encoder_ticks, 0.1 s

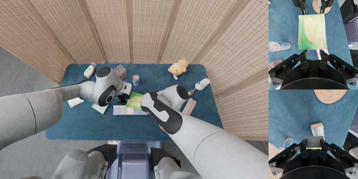R joints 22 -5 -4 -153 43 151 34, 411 -91 149, 7 37 -93, -99 17 0, 53. L joints 74 18 -91 -143 7 144 32, 436 62 166, -5 -24 -97, -99 17 1, 48. Camera 213 -18 869, 39 4 -92, 7 -100 -1
2293,1987,1998,303,2541,3771,2435,53,2892,2255,1010,417,2133,3687,2410,48

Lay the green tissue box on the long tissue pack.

2338,1998,2034,311,2573,3768,2408,53,3061,2259,859,298,2134,3782,2335,48
